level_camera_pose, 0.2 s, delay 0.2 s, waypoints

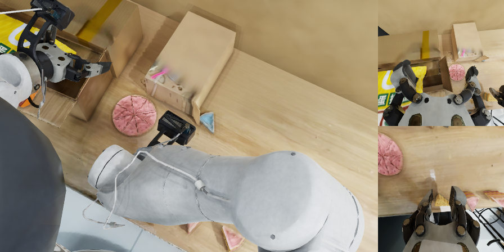R -42 900 250, 23 92 31, 83 -2 -55, 41. L -207 750 467, 48 56 68, 82 0 -58, 120. Camera 965, 0 93 37, 100 0 0
R490725313523592531583498445041 L448687367548556568582500442120

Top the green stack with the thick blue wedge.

R498725323516592536593497464040
